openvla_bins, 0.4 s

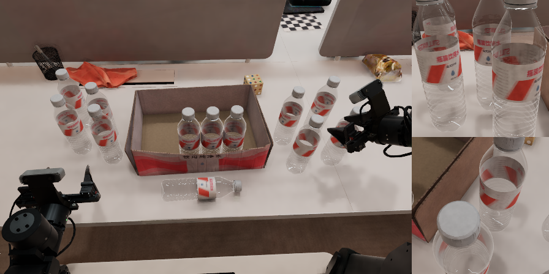R 314 -28 641, -48 -14 86, 81 -45 38, 56. L -326 84 652, -9 -72 69, 100 -6 6, 87. Camera 714, 1 -64 -77

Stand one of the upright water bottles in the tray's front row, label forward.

128 128 128 128 128 128 163 128 128 128 128 128 128 255
